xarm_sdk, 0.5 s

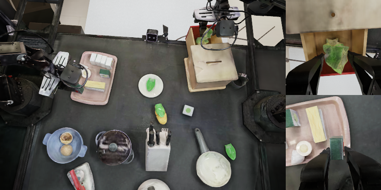R -44 -264 91, 7 37 -93, 97 -24 -2, 22. L -284 208 109, 15 2 -99, 16 -99 0, 40. Camera 168 -21 748, -29 0 -96, -6 100 2
right.set_servo_cartesian([-44.4, -264.4, 91.5, -178.6, -21.8, 75.8])
right.set_gripper_position(252)
left.set_servo_cartesian([-283.8, 207.8, 108.7, 179.8, -8.7, 9.1])
left.set_gripper_position(466)

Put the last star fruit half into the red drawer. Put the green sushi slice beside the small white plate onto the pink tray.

right.set_servo_cartesian([-49.3, -265.5, 77.1, -180.9, -20.6, 30.6])
right.set_gripper_position(0)
left.set_servo_cartesian([-264.5, 210.9, 54.9, 179.8, -6.9, 9.2])
left.set_gripper_position(152)
